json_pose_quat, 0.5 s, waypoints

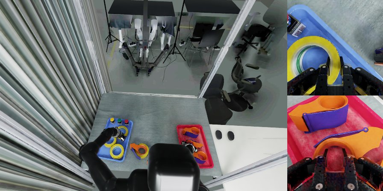R 404 -326 47, 53 -30 -79, -50 -87 0, 32. L 444 254 38, 25 -34 -91, -79 -62 1, 23. Camera -67 69 1284, 62 3 -78, 6 -100 2
{"right": {"position": [0.404, -0.326, 0.047], "rotation": [0.081, 0.915, -0.244, 0.312], "gripper": 0.032}, "left": {"position": [0.444, 0.254, 0.038], "rotation": [0.099, 0.880, -0.425, 0.189], "gripper": 0.023}}

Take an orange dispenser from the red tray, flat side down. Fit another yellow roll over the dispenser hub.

{"right": {"position": [0.406, -0.327, 0.095], "rotation": [0.080, 0.913, -0.245, 0.318], "gripper": 0.072}, "left": {"position": [0.448, 0.255, 0.087], "rotation": [0.097, 0.879, -0.424, 0.196], "gripper": 0.000}}
